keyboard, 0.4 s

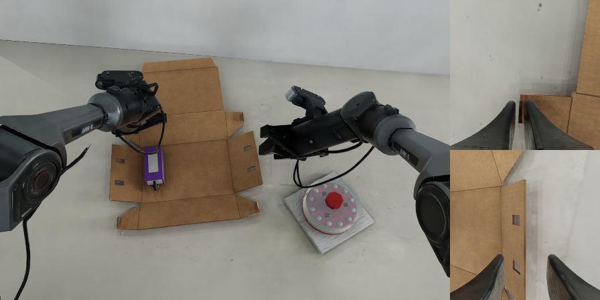R 95 648 386, -58 79 18, 81 58 7, 32. L -229 671 464, -38 85 36, 92 31 25, 6. Camera 713, 0 86 51, 100 0 0

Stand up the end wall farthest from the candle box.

R> a22 f26 x1 L> z12
